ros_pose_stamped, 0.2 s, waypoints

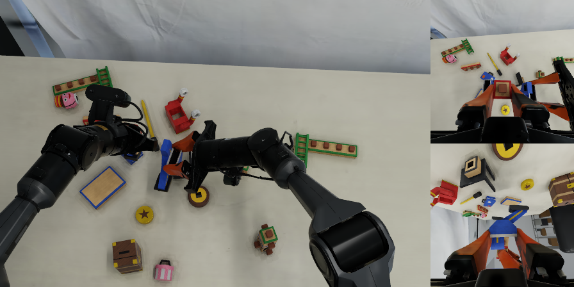R 369 61 163, 14 83 -54, -98 20 6, 49. L 394 154 219, 55 -17 -82, -20 -98 6, 31. Camera -17 -42 989, 46 2 -89, 4 -100 0
right_pose: {position: {x: 0.3690, y: 0.0609, z: 0.1630}, orientation: {x: -0.544, y: 0.690, z: 0.321, w: 0.354}}
right_gripper: {position: 0.0487}
left_pose: {position: {x: 0.3936, y: 0.1542, z: 0.2190}, orientation: {x: 0.950, y: -0.086, z: 0.295, w: 0.061}}
left_gripper: {position: 0.0310}

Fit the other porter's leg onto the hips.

right_pose: {position: {x: 0.3527, y: 0.0738, z: 0.1669}, orientation: {x: -0.512, y: 0.707, z: 0.360, w: 0.328}}
right_gripper: {position: 0.0060}
left_gripper: {position: 0.0000}
